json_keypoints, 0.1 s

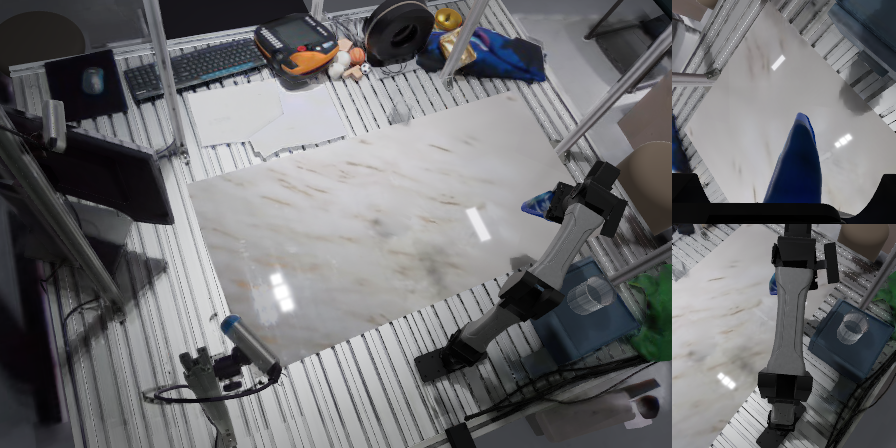R 252 -305 298, 22 -44 -87, -67 58 -46, 45. Camera -87 587 1399, 36 -27 -89, -35 -93 14
{"arm": {"points": [225.6, -252.4, 402.8, 274.2, -323.8, 313.4, 230.7, -286.0, 283.2]}}

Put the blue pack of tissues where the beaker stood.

{"arm": {"points": [275.0, -212.9, 377.9, 313.0, -263.3, 275.3, 297.7, -253.6, 266.8]}}
